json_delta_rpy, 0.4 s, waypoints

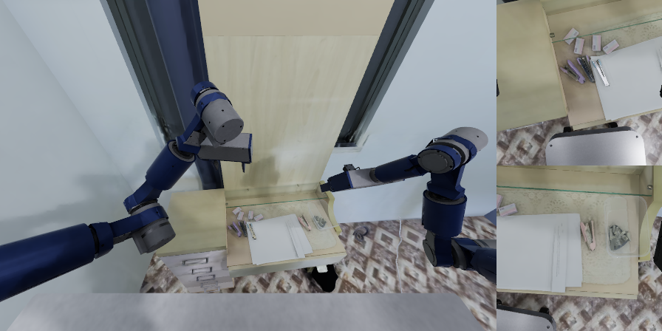R 512 -310 452, 54 10 -84, 17 -98 0, 86. L 546 59 514, 41 -5 -91, -11 -99 0, 86. Base. Camera 117 0 897, 75 0 -66, 0 -100 0

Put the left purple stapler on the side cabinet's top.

{"right": {"position": {"x": 0.0, "y": -0.1, "z": 0.0}, "rotation": {"roll": 0.0, "pitch": 0.1, "yaw": -0.1}}, "left": {"position": {"x": 0.1, "y": 0.1, "z": -0.1}, "rotation": {"roll": -0.1, "pitch": 0.1, "yaw": -0.1}}, "base": {"forward": 19.2, "left": -0.3, "turn_left": 0.1}}
